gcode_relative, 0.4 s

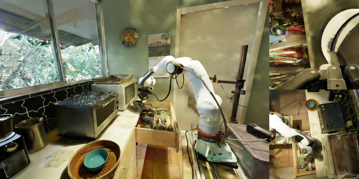R 581 -400 74, 27 0 -96, 96 0 27, 4. Camera 202 768 495, 36 -91 -21, -93 -36 -4

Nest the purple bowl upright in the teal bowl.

G91 G1 X-0.1 Y2.4 Z50.4 A0.0 B0.0 C0.0 S0.0
